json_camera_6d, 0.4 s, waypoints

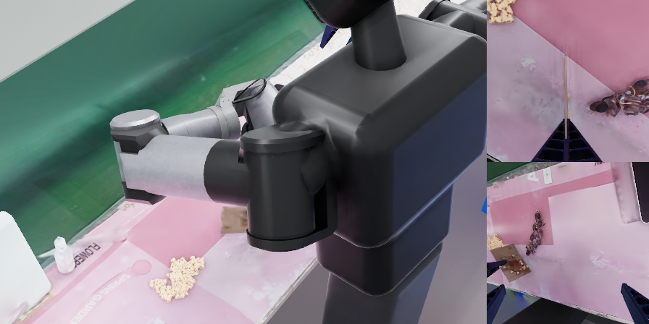R 201 -255 1540, -54 75 38, 57 0 82, 103. L 12 103 1429, -17 69 71, -1 -72 70, 1. Camera 1162, 0 -71 -71
{"right": {"position": [0.201, -0.255, 1.540], "rotation": [-0.621, -0.656, 0.429, 0.570, -0.002, 0.821], "gripper": 0.103}, "left": {"position": [0.012, 0.103, 1.429], "rotation": [-0.985, -0.113, -0.133, -0.012, -0.718, 0.696], "gripper": 0.001}}

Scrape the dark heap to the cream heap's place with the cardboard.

{"right": {"position": [0.201, -0.255, 1.540], "rotation": [-0.621, -0.655, 0.430, 0.570, -0.001, 0.822], "gripper": 0.103}, "left": {"position": [0.011, 0.085, 1.453], "rotation": [-0.983, -0.111, -0.145, -0.010, -0.760, 0.650], "gripper": 0.000}}
